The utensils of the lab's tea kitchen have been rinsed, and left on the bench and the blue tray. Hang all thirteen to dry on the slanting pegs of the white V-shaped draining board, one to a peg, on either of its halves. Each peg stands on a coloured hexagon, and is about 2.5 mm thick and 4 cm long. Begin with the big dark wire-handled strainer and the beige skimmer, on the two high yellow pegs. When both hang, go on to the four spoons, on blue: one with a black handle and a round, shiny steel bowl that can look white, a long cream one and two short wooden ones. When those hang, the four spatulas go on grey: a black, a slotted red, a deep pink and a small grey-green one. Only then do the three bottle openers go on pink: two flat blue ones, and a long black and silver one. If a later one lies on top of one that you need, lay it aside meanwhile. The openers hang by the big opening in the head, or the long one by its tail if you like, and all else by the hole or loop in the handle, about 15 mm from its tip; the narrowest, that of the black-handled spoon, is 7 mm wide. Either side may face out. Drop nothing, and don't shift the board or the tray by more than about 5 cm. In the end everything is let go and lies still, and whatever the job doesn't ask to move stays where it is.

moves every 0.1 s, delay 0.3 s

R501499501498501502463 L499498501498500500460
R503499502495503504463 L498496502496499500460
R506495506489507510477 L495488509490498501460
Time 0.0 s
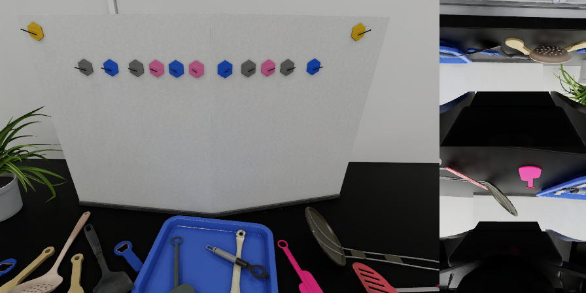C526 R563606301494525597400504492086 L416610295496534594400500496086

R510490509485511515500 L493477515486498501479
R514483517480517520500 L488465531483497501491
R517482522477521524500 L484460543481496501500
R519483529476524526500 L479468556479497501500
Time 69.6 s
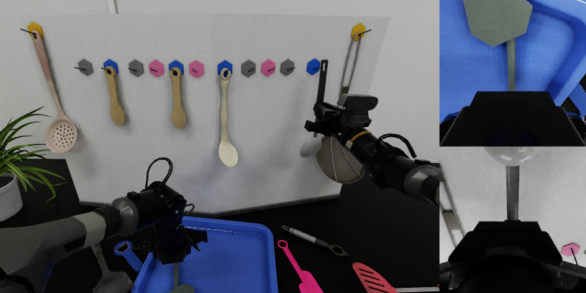C526 R563542398481476595402500480016 L469625349497597525401501484032

R500499504
R500497504
R499495504
R499495504
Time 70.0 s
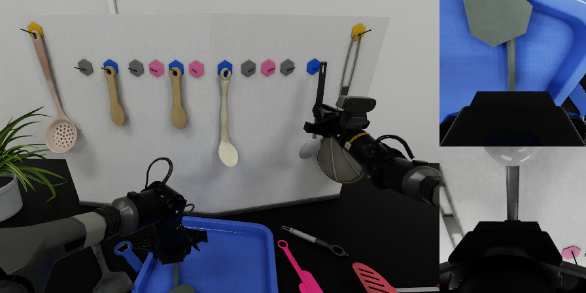C526 R563544399481477596402499480016 L469625349497597525401501484032

R499495503501499500490
R500495503
R500495503
R499496503
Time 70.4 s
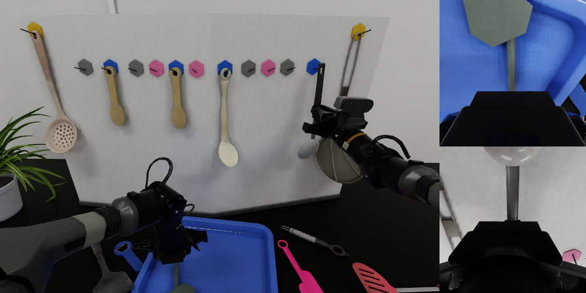C526 R563545401481477596402499480016 L469625349497597525401501484032

R499496503
R499495503
R499495502
R499495501
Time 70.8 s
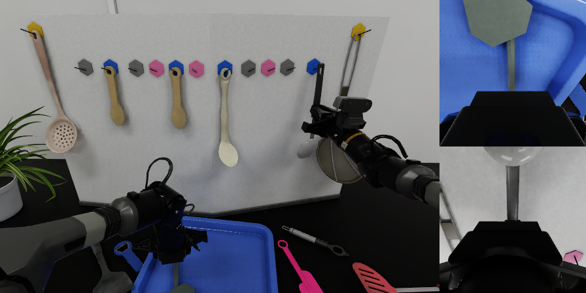C526 R563545402481477595402498480016 L469625349497597525401501484032

R499494500
R499494499
R499494499
R499494499
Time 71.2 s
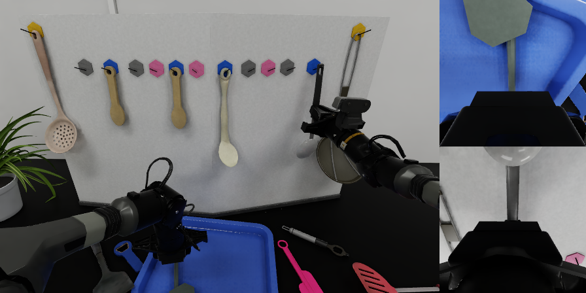C526 R563545403481477596402498480016 L469625349497597525401501484032

R499495499
R499496499
R500498499
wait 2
R499500503
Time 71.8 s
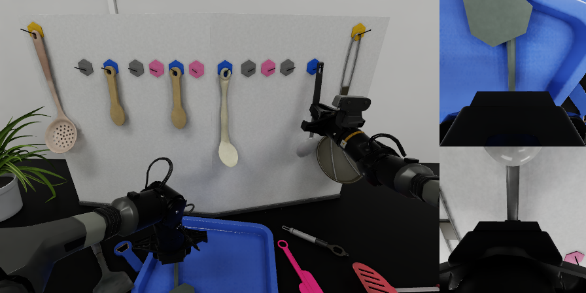C526 R563544402480477595402499480016 L469625349497597525401501484032

R499502506
R498504508
R498508509
R499509507
R500507505
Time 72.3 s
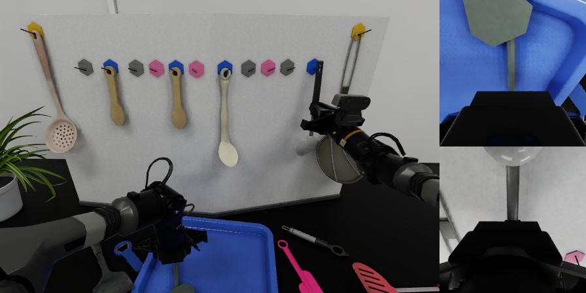C526 R563544403480476595402499479016 L469625349497597525401501484032

R501503502
hold
R501500501500500500515
R501500501500500500515
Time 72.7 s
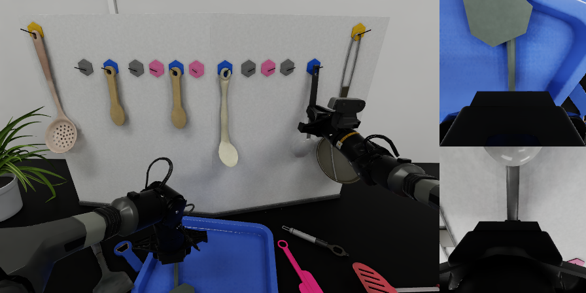C526 R562546405480477595402500479016 L469625349497597525401501484032

R501500501500500501512
R501503501
R501503501
R501503501
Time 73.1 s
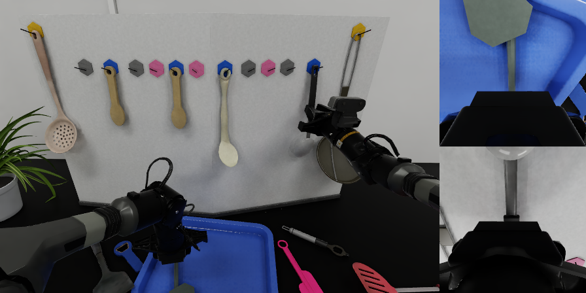C526 R562545405480477595402500479029 L469625349497597525401501484032

R500503501
R502503495
R504504490
R506507481
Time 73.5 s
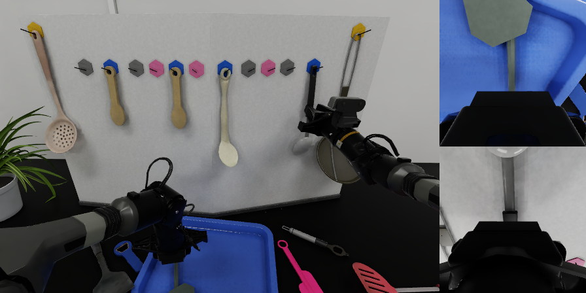C526 R562546405480477595402499479029 L469625349497597525401501484032

R509505472
R518508470498504501500
R526513472494507503500
R540525477486512506500
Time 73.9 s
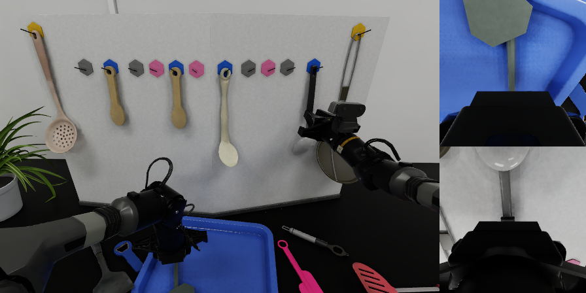C526 R562550400479479596402498478029 L469625349497597525401501484032

R552537481479517509500
R561547484474521512500
R565553485472522515500
R564555483472523516500
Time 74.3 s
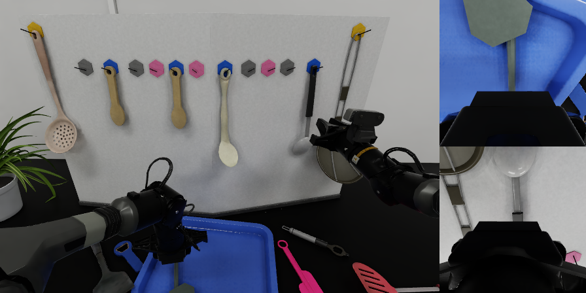C526 R571554392489489599401492488029 L469625349497597525401501484032

R563555480472523516500
R561554476473523516514
R559553473474523516514
R557553468474524516508
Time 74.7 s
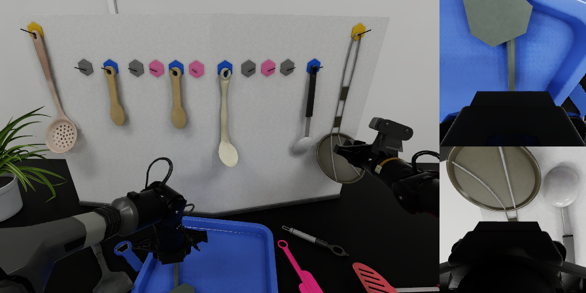C526 R591570386514519597405475519029 L469625349497597525401501484032

R555551465474524516500
R552547461475525517500
R550546459475524516500
R546548455475525518500
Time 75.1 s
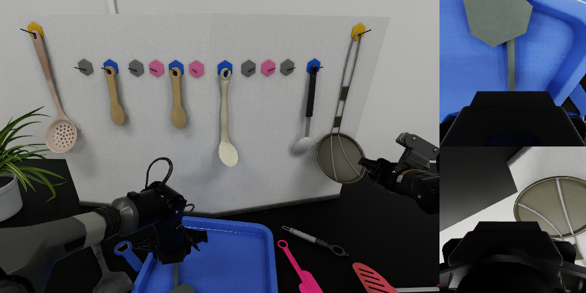C526 R608586375531549581421466551044 L469625349497597525401501484032

R543551452473526519500
R538551448473527520500
R535550445472527520500
R531551442472527521500
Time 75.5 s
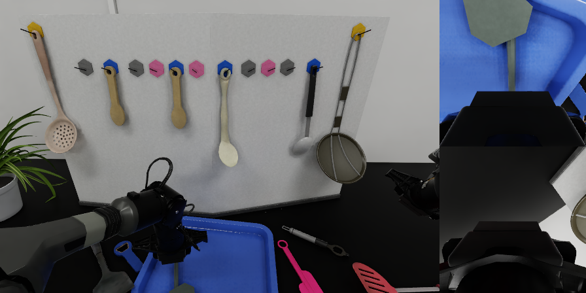C526 R622598362537573557447467578044 L469625349497597525401501484032

R528552440471527522500
R521553446473523519500
R515554451475520517500
R508546462480513511500
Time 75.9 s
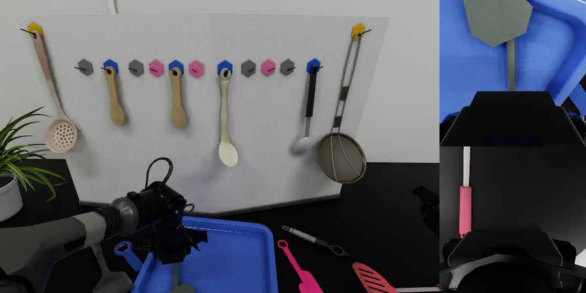C526 R631610347530592527480478596044 L469625349497597525401501484032

R504537470484507507500
R501524477488503504500
R500517479489501503500
R500514479490500502500
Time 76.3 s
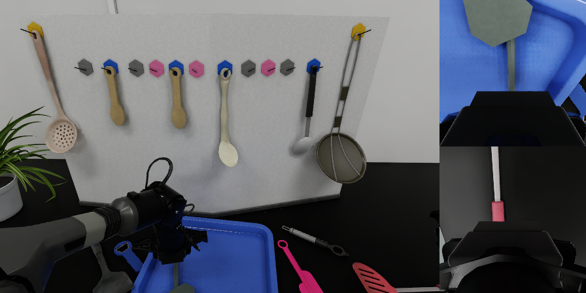C526 R634622339519598509500491600044 L469625349497597525401501484032

R500513479490500502500
R500513479490500502500
R500513480490500502500
R499511482490500502500
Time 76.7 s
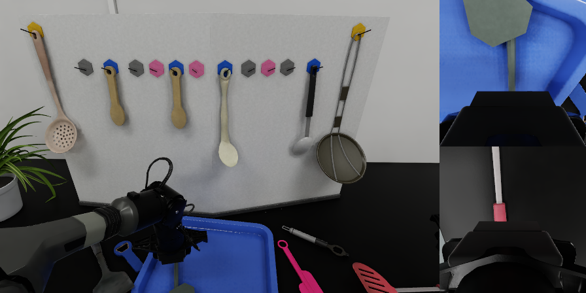C526 R635623339519598508500491600044 L469625349497597525401501484032

R500508486492499501500
R500504491495499500500
R501501496
hold
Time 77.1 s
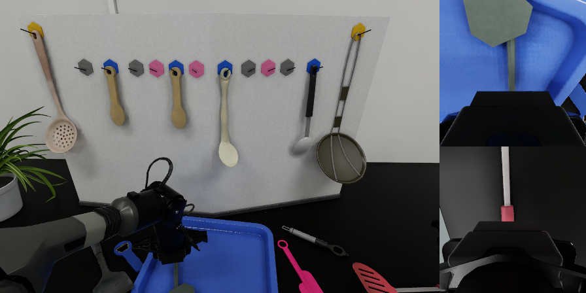C526 R634626335517599502501498600044 L469625349497597525401501484032

hold
hold
hold
hold
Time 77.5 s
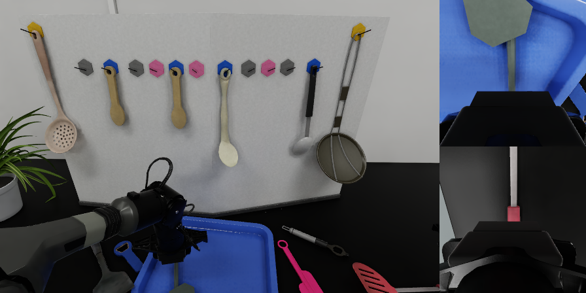C526 R634626334517599500500500600044 L469625349497597525401501484032

R500506501 L500507500
R500513501 L500514500
R500523501 L500523501
R501530502 L501529503
R501527503 L501528503
R501521503 L501523504
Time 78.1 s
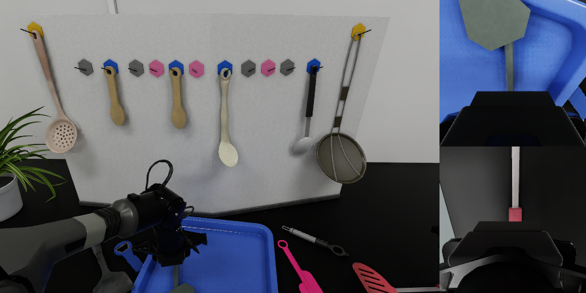C526 R634629333516599499499501600044 L468628348496597525401500484032

R501511503 L501513504
R501505502 L501506504
R501501502 L500503504
L500502503
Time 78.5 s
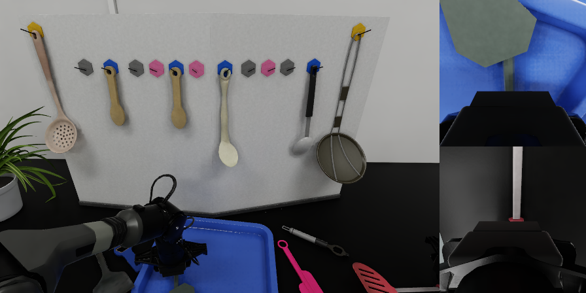C526 R634637333516599498499502600044 L468635348497597524401501484032

L500502503
L500502502
R501501501502501500460 L500502501500500501467
R501500501501501500460 L500501501499500501467
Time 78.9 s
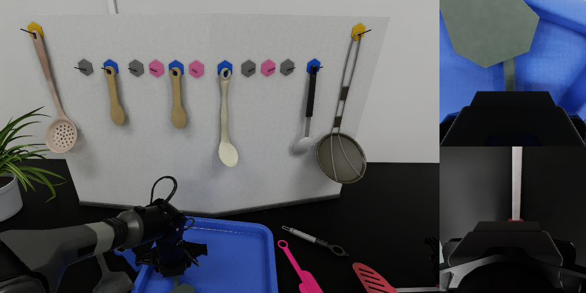C526 R634637334517599499500501600044 L468636349497597525401501484032

R500500501501500500470 L500500500499500500482
R499499500500500500479 L500500500500500500489
R500499500500500500479 L500500500500500500489
R500500500500500500479 L500500500500500500489
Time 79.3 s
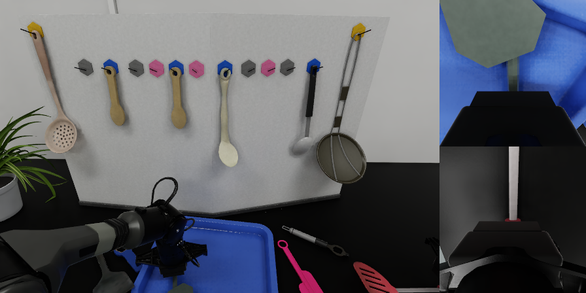C526 R634637334517599500500500600021 L468636349496597525401501484011

R499500500
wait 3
R499494501 L499495500
R499489501 L499490501
R499478502501499499490 L497477501501500500490
R499467503 L497464502
R492454511505493498490 L491449510509500497490
R485448519508488498490 L486437518516501494490
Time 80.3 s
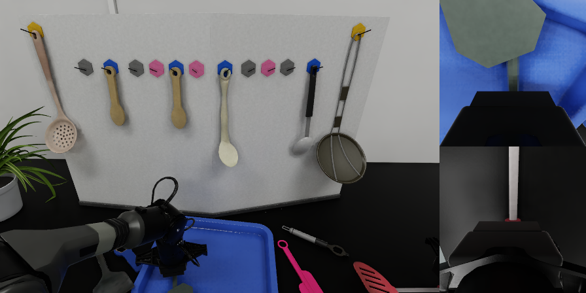C526 R634636333517599499500501600021 L468636349496597524401500484011

R470446530513480497490 L475430528525501492490
R459446539517474495490 L466428535531501493490
R450448544519469494490 L461428539535502494490
R445452546521467492490 L460426540537502494490
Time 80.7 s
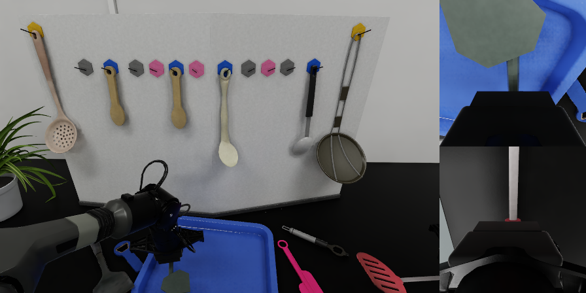C526 R632623337519598507491495599021 L465620352500594535401505484011

R443455546522467491490 L460424537539503495490
R441455545523468490490 L460421535540504496490
R440454544524469490490 L461418530541504498490
R438452542526469489490 L461414527541505499490
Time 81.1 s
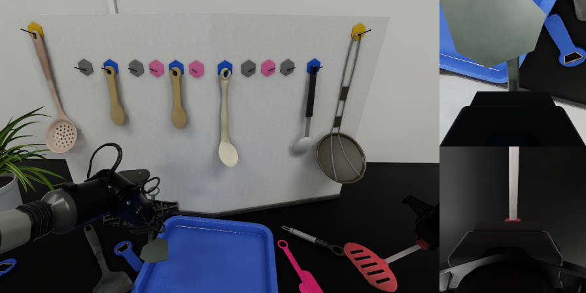C526 R616609349519593531458479588021 L451602363504578563402516487011

R437449539527470488490 L462411521542506501490
R436447537529472488490 L463408516542506502490
R436444534530474488490 L464407510542506504490
R436441531531475488490 L464405506542506505490
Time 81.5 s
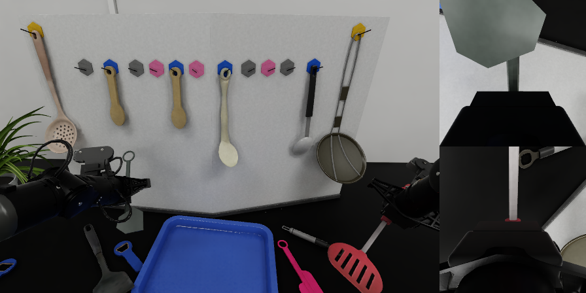C526 R594596360512581558425469558021 L433580372506547588402519496011

R436437527532477487490 L464406503542507507490
R436435523534479487490 L465407501540507507490
R436432519535481488490 L470418504535506507490
R437430516536483488490 L474426507531506505490
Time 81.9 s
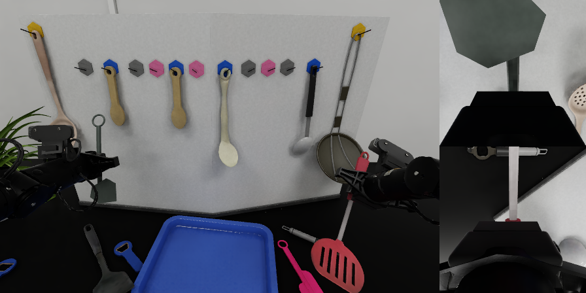C526 R576585367501566575409469529021 L420562376506519598401512503011

R439427512536486489490 L480444516524505503490
R440425509537489490490 L486458521518504501490
R441424508537492491490 L492467519514503499490
R441423507537493492490 L496470514512503498490
